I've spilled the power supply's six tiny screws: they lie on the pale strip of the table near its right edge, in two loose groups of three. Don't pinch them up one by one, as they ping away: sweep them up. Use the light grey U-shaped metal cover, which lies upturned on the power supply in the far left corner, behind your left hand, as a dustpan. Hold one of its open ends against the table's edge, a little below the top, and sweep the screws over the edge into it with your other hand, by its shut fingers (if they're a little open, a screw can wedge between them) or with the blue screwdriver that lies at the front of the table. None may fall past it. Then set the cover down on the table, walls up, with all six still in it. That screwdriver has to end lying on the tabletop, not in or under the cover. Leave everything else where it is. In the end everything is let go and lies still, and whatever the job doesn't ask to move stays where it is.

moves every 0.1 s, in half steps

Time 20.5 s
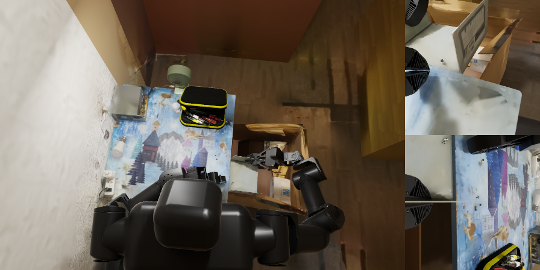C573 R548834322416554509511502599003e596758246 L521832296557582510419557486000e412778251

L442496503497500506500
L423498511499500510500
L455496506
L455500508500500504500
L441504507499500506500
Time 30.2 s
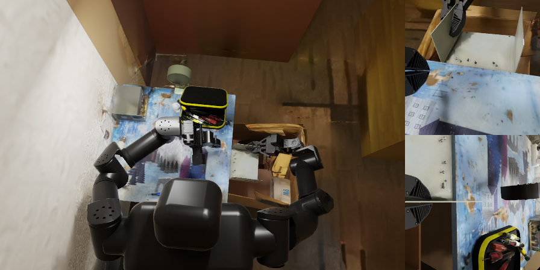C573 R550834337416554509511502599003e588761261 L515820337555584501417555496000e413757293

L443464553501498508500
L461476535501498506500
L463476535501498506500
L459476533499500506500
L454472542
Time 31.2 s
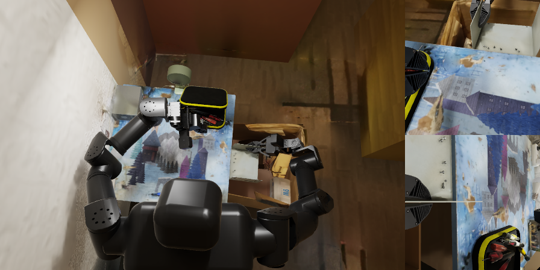C573 R550834337416554509511502599003e588761261 L499809351549587502413549496000e409748300

L483490515
L485492513
L485494511
L485494511
L485492511502498502500
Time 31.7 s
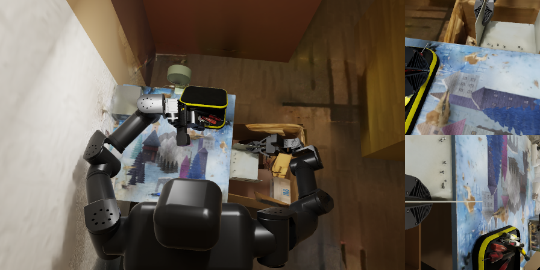C573 R550834337416554509511502599003e588761261 L496808353547588502412547496000e408746301

L489494507
L496496504
hold
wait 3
R502496498
R502494498
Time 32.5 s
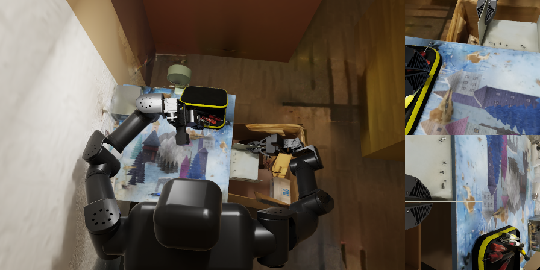C573 R549834337416554509511502599003e589760260 L496807354547588503412547495000e408746301

R504484498500500496498
R506476499499502492498
R504464498501500494498
R500460498
R486470497498500496498
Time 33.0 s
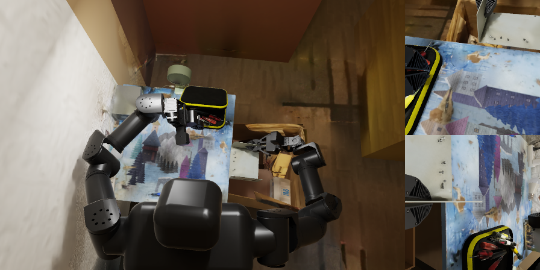C573 R548826338417556509512502599003e594757255 L495807354547588503412547495000e408746301

R472478498499502494498
R450490496
R440498495501498494498
R450504494499498494498
R446504495
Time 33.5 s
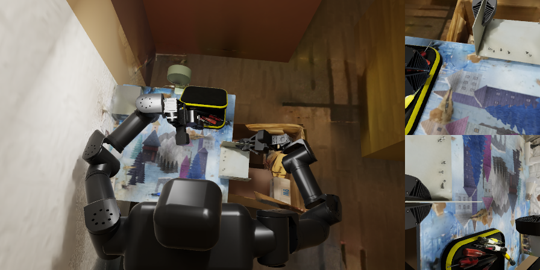C573 R535823338419558509512501599003e596757253 L495807354547588503412547495000e408746301

R442508497499500494498
R446506495
R446502497501500494498
R442506499501500492498
R444502497
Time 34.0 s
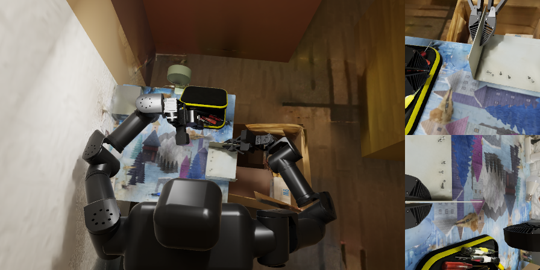C573 R519823337421561509512501599003e592760253 L495807354547588503412547495000e408746301

R448506499498500496498
R444514501499502494498
R448518499501500494498
R468524499501498492498
R492526501499500492498
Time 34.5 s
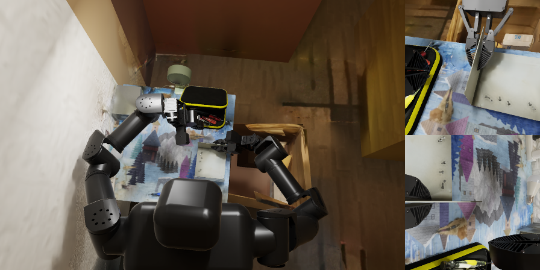C573 R506826337423564508511501599003e587763256 L495807354547588503412547495000e408746301

R498524502e484512501
R506518503e490508497
R508512501
R512508501500500498534
R510508501500500498534
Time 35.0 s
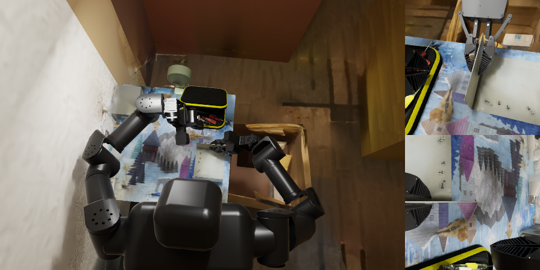C573 R505828337423564508511501599015e585764256 L495807354547588503412547495000e408746301

R512508501500502496528
R512508501498502496512
R510506499
R506506501
R504504500
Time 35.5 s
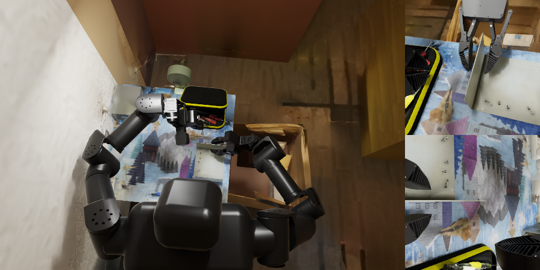C573 R506829337424565508512502599034e586764256 L495807354547588503412547495000e408746301

hold
R510490499
R522482498
R547462496
R563448491
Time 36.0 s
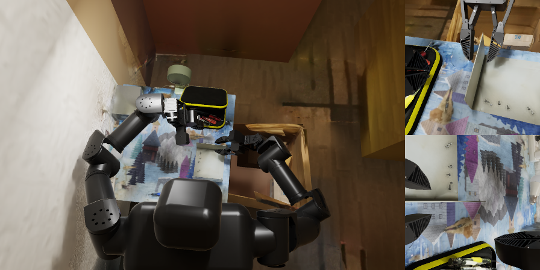C573 R513824337424565508512502599034e590761254 L495807354547588503412547495000e408746301

R577436493
R579432491
R571440492
R561450493
R531472495
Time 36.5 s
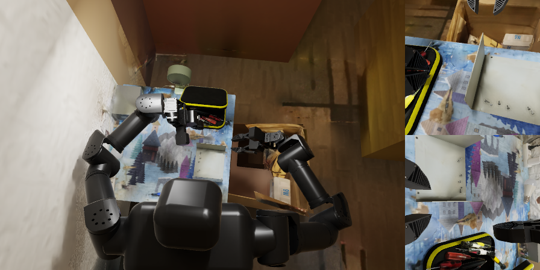C573 R530809335425565508512502599034e601751249 L495807354547588503412547495000e408746301

R510492499
hold
hold
hold
hold
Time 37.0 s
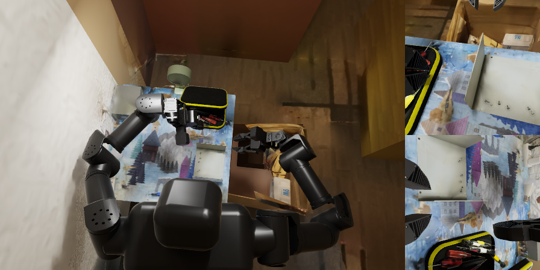C573 R530809335425565508512501599034e602750249 L495807354547588503412547495000e408746301

hold
hold
hold
hold
hold
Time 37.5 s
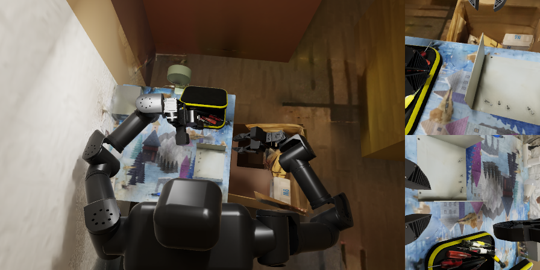C573 R530809335425565508512502599034e602750249 L495807354547588503412547495000e408746301

hold
hold
hold
hold
hold
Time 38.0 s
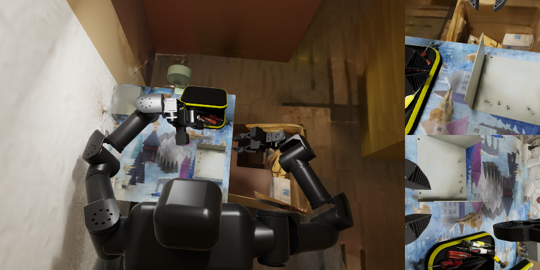C573 R530809335425565508512502599034e602750249 L495807354547588503412547495000e408746301

done
